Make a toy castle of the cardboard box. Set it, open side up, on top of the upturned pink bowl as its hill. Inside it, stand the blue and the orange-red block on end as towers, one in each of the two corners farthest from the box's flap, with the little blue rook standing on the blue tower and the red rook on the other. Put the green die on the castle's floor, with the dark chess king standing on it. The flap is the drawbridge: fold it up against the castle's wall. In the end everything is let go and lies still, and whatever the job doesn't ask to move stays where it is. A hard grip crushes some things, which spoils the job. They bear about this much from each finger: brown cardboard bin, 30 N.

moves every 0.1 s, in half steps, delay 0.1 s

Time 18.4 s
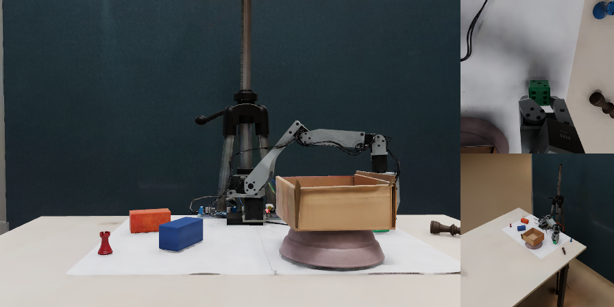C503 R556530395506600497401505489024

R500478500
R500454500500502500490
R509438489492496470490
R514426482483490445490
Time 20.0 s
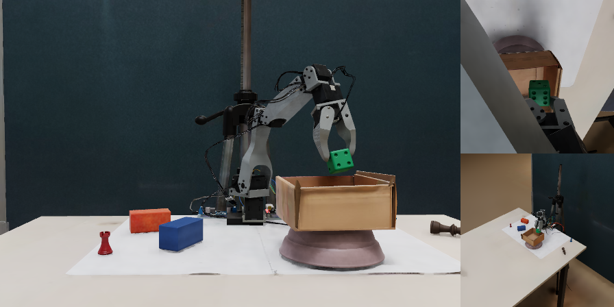C503 R537506374523593471403520487024

R500480497488502489490
R500480497486502491490
R499486499492500494490
R499490499493500495490
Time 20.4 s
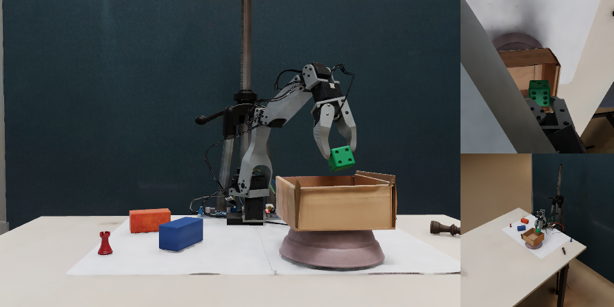C503 R537505374526591467403522487024

R500494500
hold
hold
hold
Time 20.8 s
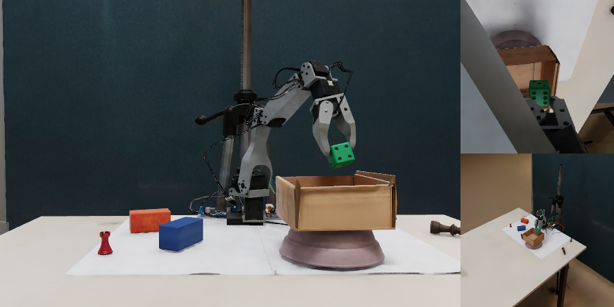C503 R537504374526590466404523487024

R499512501508500506490
R497524500518500514490
R496552501537500529490
R497572503551498540490
R498566504543498534490
R500556503531500523490
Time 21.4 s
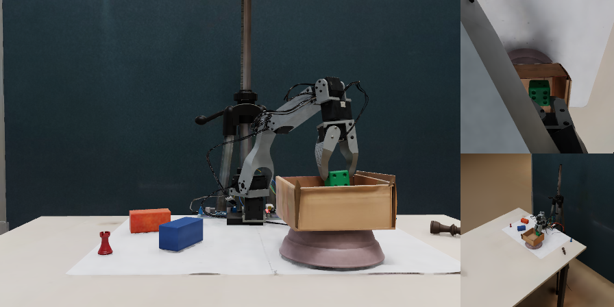C503 R536515374506600492401506490024

R498534504516500512490
R497520505509500508490
R498510504505500503514
R498508504503500503510
